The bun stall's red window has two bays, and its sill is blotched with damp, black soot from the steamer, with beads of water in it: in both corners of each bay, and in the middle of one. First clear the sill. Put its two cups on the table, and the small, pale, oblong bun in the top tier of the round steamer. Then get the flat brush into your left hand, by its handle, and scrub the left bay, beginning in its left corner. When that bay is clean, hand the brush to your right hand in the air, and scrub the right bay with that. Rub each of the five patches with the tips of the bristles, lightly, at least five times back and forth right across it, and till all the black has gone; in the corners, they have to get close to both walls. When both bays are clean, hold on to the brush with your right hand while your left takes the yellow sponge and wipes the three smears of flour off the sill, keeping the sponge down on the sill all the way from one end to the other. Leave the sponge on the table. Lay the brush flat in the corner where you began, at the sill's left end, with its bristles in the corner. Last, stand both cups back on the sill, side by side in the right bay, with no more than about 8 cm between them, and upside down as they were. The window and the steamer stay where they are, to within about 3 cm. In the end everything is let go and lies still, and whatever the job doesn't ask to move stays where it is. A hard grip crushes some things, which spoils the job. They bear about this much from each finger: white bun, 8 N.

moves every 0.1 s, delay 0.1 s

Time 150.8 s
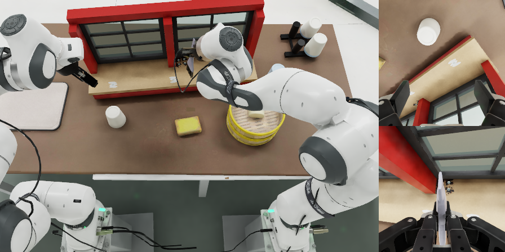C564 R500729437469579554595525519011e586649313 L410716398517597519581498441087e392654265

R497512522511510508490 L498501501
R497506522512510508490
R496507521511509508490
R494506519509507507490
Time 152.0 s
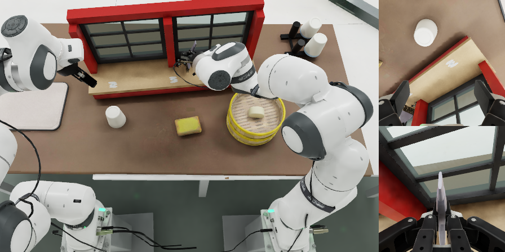C564 R500742450474556579595529510011e581654328 L409716398515597520581500441087e392654264

R496496507501502503490
R496496506501502503490
R496496506501502503490
R497498505
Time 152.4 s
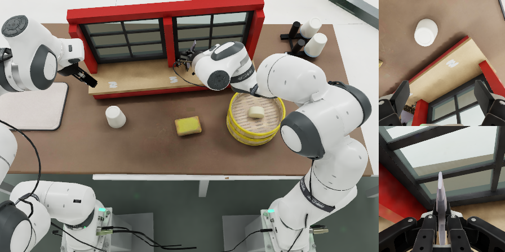C564 R500741451474555580595530510011e580655328 L409716398515597520581500441087e392654264

R497499503
R499501502
hold
hold
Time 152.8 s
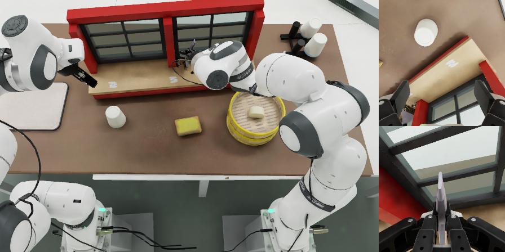C564 R499741452474554580595531509011e580655329 L409716398515597520581500441087e392654264

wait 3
R492502498
R484507497
R477512496
R472516496
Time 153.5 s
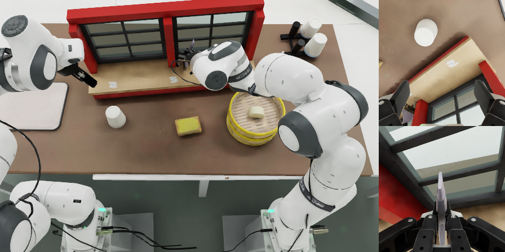C564 R497742451475554580595531509011e579656329 L409716398515597520581500441087e392654264

R470519497500499501490
R470519498
R494513500
R517513500
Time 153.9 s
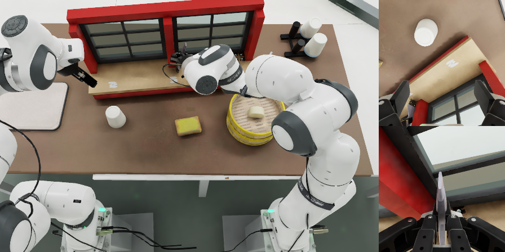C564 R490744451474552581594531510011e576658332 L409716398515597520581500441087e392654264

R535513498497499500490
R537512498496500499490
R548511498496500499490
R553510496496500499490
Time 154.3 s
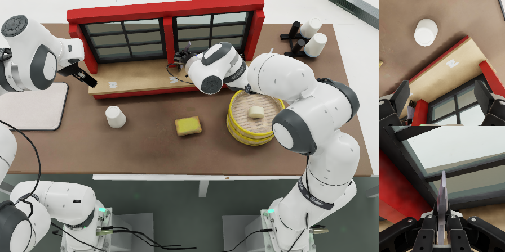C564 R494745453473551582594532511011e577658332 L409716398515597520581500441087e392654264

R559510494496500499490
R550509492496501498490
R522511491496501498490
R492512491497500498490
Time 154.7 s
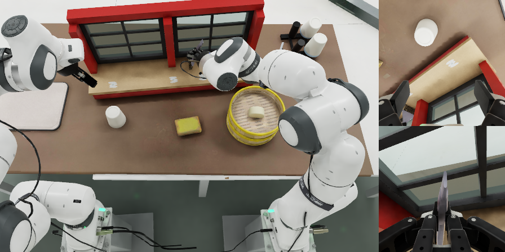C564 R507745456473551581594533510011e580657332 L409716398515597520581500441087e392654264

R470514493497499498490
R467514494497499498490
R460513495498499498490
R456514495497499498490
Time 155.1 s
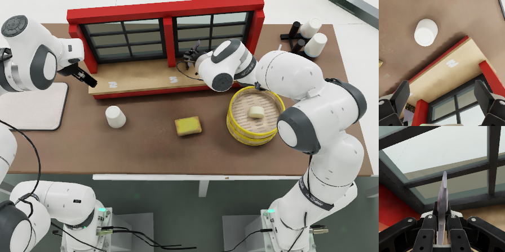C564 R501745455473552581594533510011e579657332 L409716398515597520581500441087e392654264

R452516494497499498490
R461517494497499498490
R490518493497499498490
R510519490496498498490
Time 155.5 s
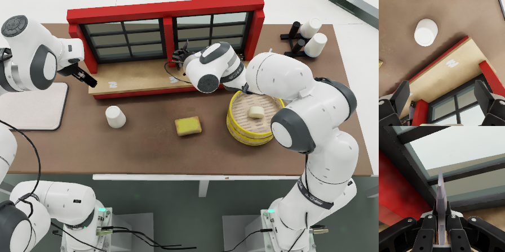C564 R492745454474551582594533509011e576659333 L409716398515597520581500441087e392654264

R524517488496498498490
R529517487496498499490
R543516489495499499490
R554514490495500499490
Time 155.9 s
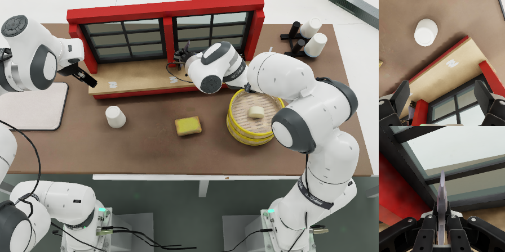C564 R494745454473550582594533511011e577658333 L409716398515597520581500441087e392654264

R562513491495501498490
R554513489496501498490
R524513488496501498490
R494513488496500498490
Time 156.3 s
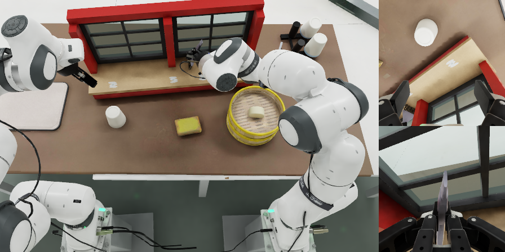C564 R506745456473551582594533511011e581657332 L409716398515597520581500441087e392654264

R471513488496500498490
R469513489497500498490
R462514488497499497490
R459513488497499498490
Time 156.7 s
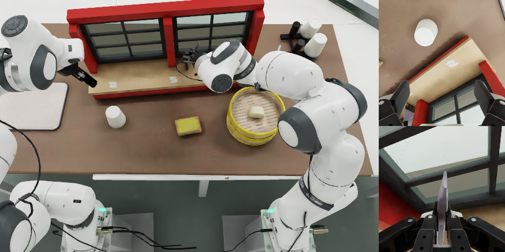C564 R501745454473551582594533510011e579657332 L409716398515597520581500441087e392654264

R455515487497499497490
R463517489497499498490
R491518492497499498490
R517520494496499498490
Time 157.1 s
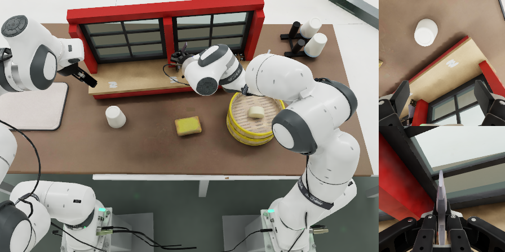C564 R490745452474550582594533510011e576658333 L409716398515597520581500441087e392654264

R534520494495499498490
R537519494495499498490
R549518495495499498490
R557516495495500498490
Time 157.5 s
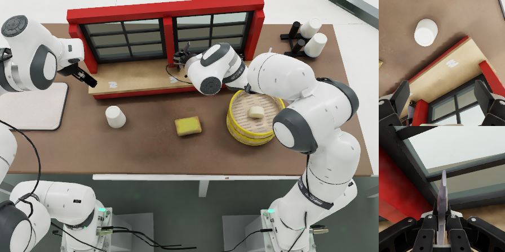C564 R493745453472550582594533511011e577658333 L409716398515597520581500441087e392654264

R563514494495500498490
R554516492495501497490
R524515490495501498490
R494514489496501498490
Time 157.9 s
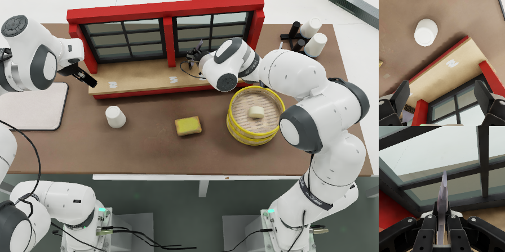C564 R506745456472551582594533511011e581657332 L409716398515597520581500441087e392654264

R472514489496500498490
R469514490497500497490
R462515490497499497490e491509512
R458517490497499498490e489511514
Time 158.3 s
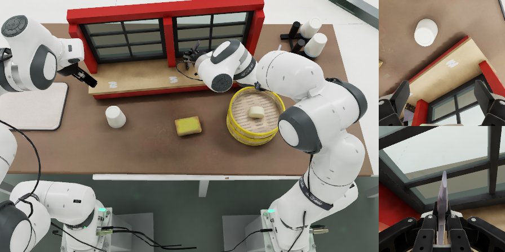C564 R501745454473551582594533510011e580657332 L409716398515597520581500441087e392654264

R454516490497499498490
R464518492496499498490
R493519494496499497490
R517520493495499498490
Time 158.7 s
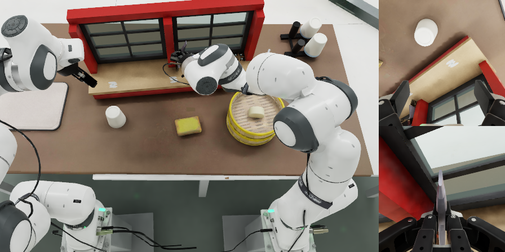C564 R490745453474550583594533510011e577659334 L409716398515597520581500441087e392654264

R534520491495499498490
R538519491495499498490
R550518492495499498490
R558516492495500498490
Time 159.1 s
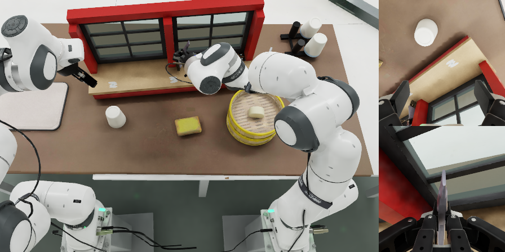C564 R493745454472550582594533511011e579658334 L409716398515597520581500441087e392654264

R564516492495500498490
R555517490495501497490
R525516490495501497490
R495516490496501497490
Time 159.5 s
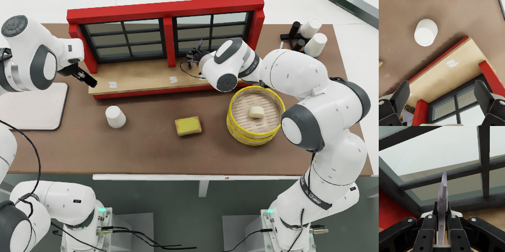C564 R506745456472550582594534511011e582657333 L409716398515597520581500441087e392654264

R473516492496500497490
R470516493496500497490
R462516493497499497490
R458518494497499498490
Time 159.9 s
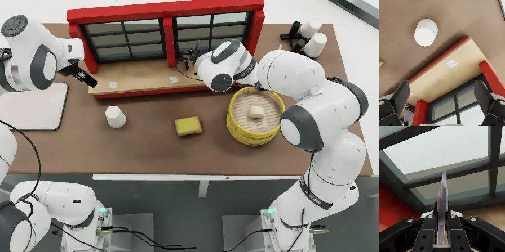C564 R501745455473551582594533510011e581657333 L409716398515597520581500441087e392654264

R453519493497499498490
R461521493496499498490
R489523492496499497490e499507511
R509524490495498498490e507501506
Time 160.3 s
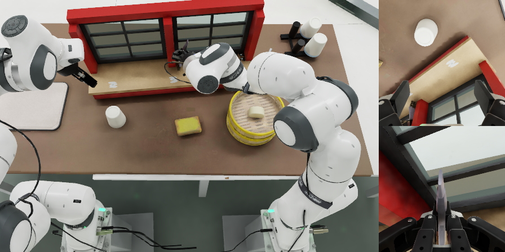C564 R492745454475550583594533509011e578659334 L409716398515597520581500441087e392654264

R524522487495497498490
R529522486495498498490
R542521488494499498490
R553519489495500498490
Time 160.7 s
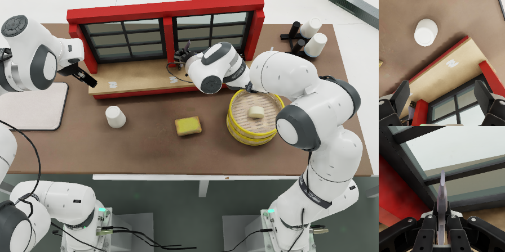C564 R494745454473550582594533511011e579658335 L409716398515597520581500441087e392654264

R562517490495500498490
R557515489495501497490
R528515488495501497490
R498517487495501497490
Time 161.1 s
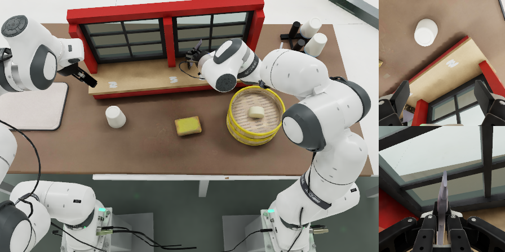C564 R505745456472550582594534511011e583657333 L409716398515597520581500441087e392654264

R475519487496500497490
R471519489496499497490
R468519488497499497490
R470518489496499498490
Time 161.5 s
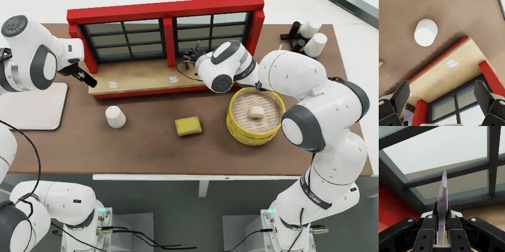C564 R501745454473550582594533510011e582657333 L409716398515597520581500441087e392654264

R473518489496499498490
R476518489496499497490
R480520490496499497490
R484522491496499497490
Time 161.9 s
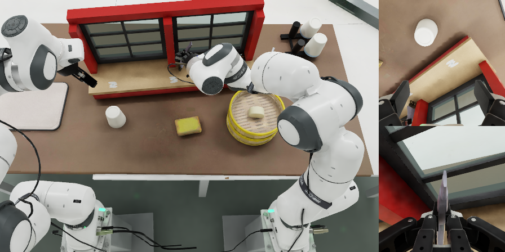C564 R494745453473550582594534510011e579658334 L409716398515597520581500441087e392654264

R486522491495499497490
R487521491495499497490
R487522491495499497490
R484521490495499498490
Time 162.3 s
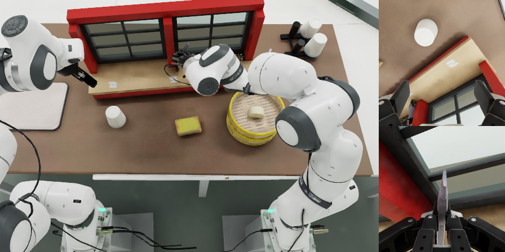C564 R491745453474550583594533510011e578658334 L409716398515597520581500441087e392654264

R484521490495499498490
R484521490495498498490
R485521490494498499490
R486521490494498499490
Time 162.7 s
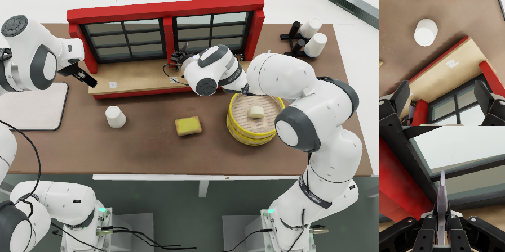C564 R490745453475549583594532510011e578658334 L409716398515597520581500441087e392654264

R487520490494498499490
R500500500500500500490
hold
hold
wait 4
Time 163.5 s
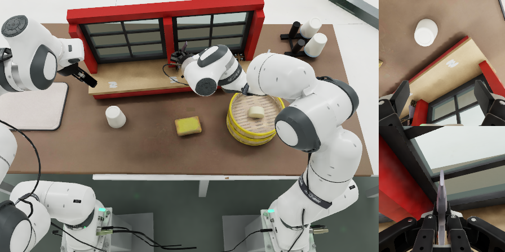C564 R490745453475549583594532510011e578659334 L409716398515597520581500441087e392654264

hold
hold
hold
hold
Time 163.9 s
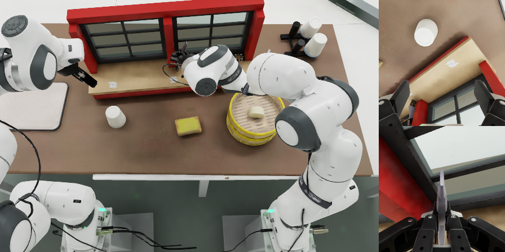C564 R490745453475549583594532510011e578659334 L409716398515597520581500441087e392654264

hold
R515502498498499500490
R530504496496498499490
R541507494494498499490
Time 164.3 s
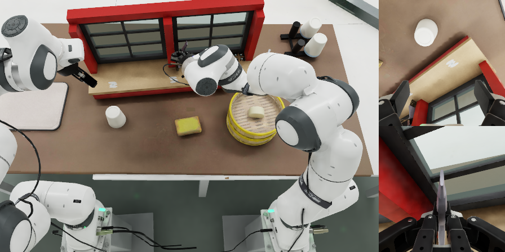C564 R491745453474549583594532510011e579658335 L409716398515597520581500441087e392654264

R552507494495499499490
R559508493496500499490
R558508492497501499490
R529509491497501498490
